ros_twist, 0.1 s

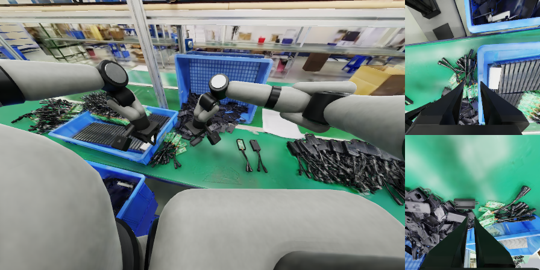R 438 91 93, 19 17 -97, -70 71 -1, 12. L 366 276 128, 0 -1 -100, 33 94 -1, 33. Base. Camera 62 61 482, 70 0 -72, 1 -100 0

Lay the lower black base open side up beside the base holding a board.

right_twist: {linear: {x: 0.003, y: 0.019, z: -0.024}, angular: {x: -0.04, y: 0.00, z: 0.11}}
right_gripper: {position: 0.013}
left_twist: {linear: {x: 0.032, y: 0.008, z: 0.023}, angular: {x: 0.01, y: -0.10, z: -0.04}}
left_gripper: {position: 0.034}
cmd_vel: {linear: {x: 0.000, y: 0.000}, angular: {z: 0.00}}
